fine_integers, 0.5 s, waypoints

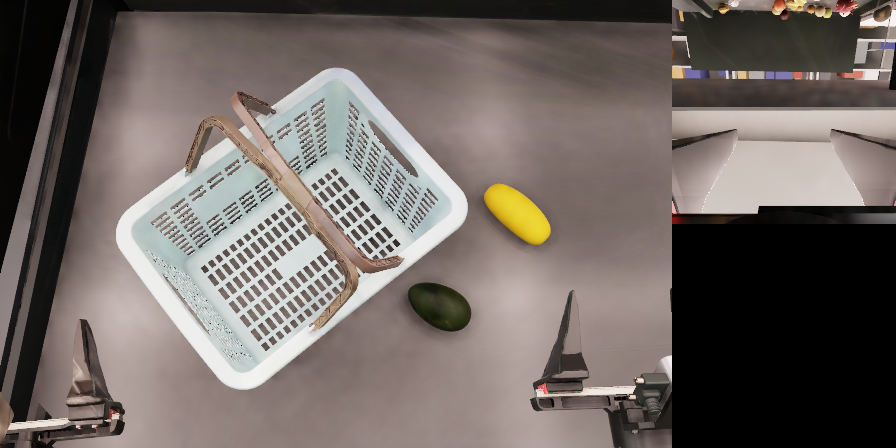R 245 -252 481, 100 -2 -4, 2 100 -2, 84. L 246 254 458, 99 2 -12, -2 100 -3, 84. Camera 147 -4 1019, 32 -2 -95, -6 -100 0
24511,-25209,48129,58,16103,-311,8380,24629,25427,45844,-449,16882,-81,8380

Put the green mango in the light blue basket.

26378,-24104,42642,-2167,18440,-185,8380,24629,25427,45844,-449,16882,-81,8380
